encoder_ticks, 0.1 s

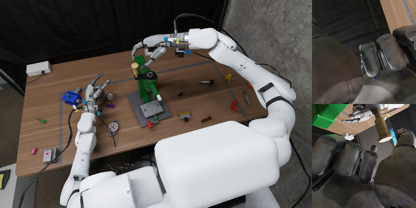R joints -8 -53 -33 -122 16 -16 40, 493 31 406, -23 59 -77, -93 -36 0, 47, tips -66 -135 234, -64 -195 235, -30 -144 134, -9 -147 131, 10 -154 122. L joints 46 32 22 -74 -37 -17 -6, 653 193 167, 36 -93 11, 86 28 -44, 95, tips -74 115 223, -78 229 222, -30 153 127, -9 155 124, 10 161 115. Camera -82 119 993, 52 -14 -84, -27 -96 0
1953,1446,1669,662,2227,1866,2507,47,-66,-135,234,-64,-195,235,-30,-144,134,-9,-147,131,10,-154,122,2568,2411,2298,1206,1632,1858,1981,95,-74,115,223,-78,229,222,-30,153,127,-9,155,124,10,161,115

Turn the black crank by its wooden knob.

1950,1457,1655,667,2213,1869,2498,46,-66,-134,234,-64,-195,235,-30,-144,134,-9,-147,131,10,-154,122,2568,2411,2298,1206,1632,1858,1981,95,-74,115,223,-78,229,222,-30,153,127,-9,155,124,10,161,115
